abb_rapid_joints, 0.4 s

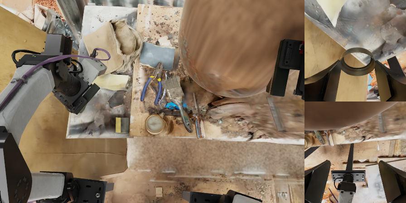R joints -12 85 110 -88 -5 -9, 268 -275 319, 46 0 -89, -2 -100 0, 87. L joints 4 90 57 -50 6 40, 261 254 68, 14 -10 -99, -59 -81 0, 59. Camera 55 1 778, 32 2 -95, 11 -99 1
T_ROB_R: MoveAbsJ [-12.0,84.9,109.7,-88.1,-5.3,-9.5], vmax, fine, tool0;
T_ROB_R: g_MoveTo 87.0;
T_ROB_L: MoveAbsJ [4.2,89.6,57.1,-50.0,6.2,39.9], vmax, fine, tool0;
T_ROB_L: g_MoveTo 59.0;

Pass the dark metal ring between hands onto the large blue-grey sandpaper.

T_ROB_R: MoveAbsJ [-6.6,82.4,107.2,-88.0,-8.9,-2.4], vmax, fine, tool0;
T_ROB_R: g_MoveTo 30.9;
T_ROB_L: MoveAbsJ [5.2,87.5,56.0,-46.2,9.3,36.2], vmax, fine, tool0;
T_ROB_L: g_MoveTo 18.1;
